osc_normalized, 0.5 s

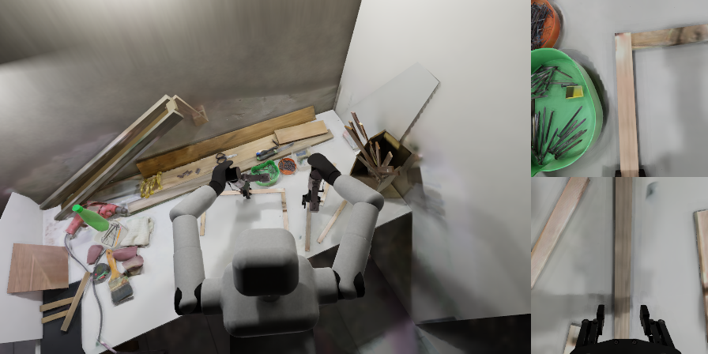R 437 -248 39, -27 6 -96, 21 98 0, 44. L 561 54 17, 12 -28 -95, -99 4 -14, 21. Camera -118 2 1311, 51 -3 -86, -9 -100 -2

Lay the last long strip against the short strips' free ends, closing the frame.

[0.001, 0.002, -0.126, 0.000, 0.000, 0.000, -0.26, 0.003, 0.007, 0.028, 0.007, -0.001, 0.002, -0.01]
